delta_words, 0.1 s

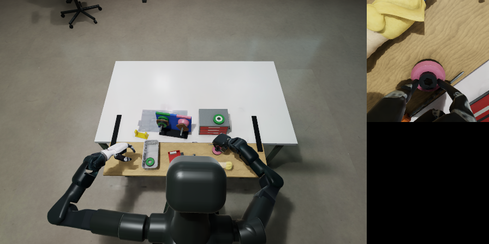R 196 1229 576, 1 100 0, -70 1 71, 29, tips 8 90 174, 9 139 188, -5 90 119, -23 94 124, -42 95 121. L -293 1082 470, 47 87 -16, 29 2 96, 38, tips -14 107 165, -14 168 173, 1 110 113, 22 112 112, 38 116 113. Camera 1257, -1 85 53, 100 1 0

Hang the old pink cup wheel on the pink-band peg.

R right 0 tipaway 0 close 29l500500500 L right 0 tipaway 0 open 5t500500500i500499500l500500500
